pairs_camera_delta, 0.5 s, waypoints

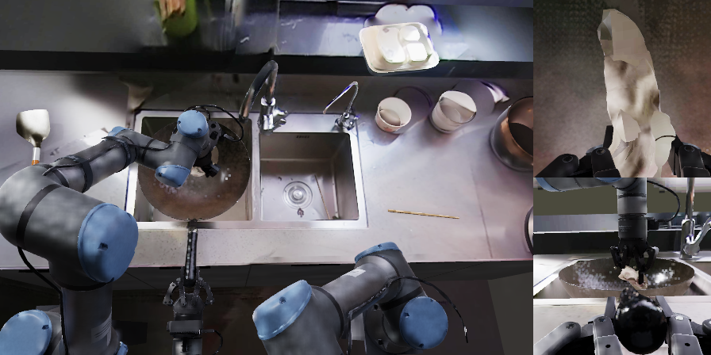R -212 259 1104, -3 -94 35, 100 0 8, 36. L -209 -23 1293, -7 37 93, 86 49 -13, 41. Camera 1396, 8 -36 -93

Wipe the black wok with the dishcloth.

R: position x=+0 y=+0 z=+0 grip=-36 | L: position x=+12 y=+19 z=-10 rotation rx=-5.4 ry=+9.0 rz=+10.8 grip=-39
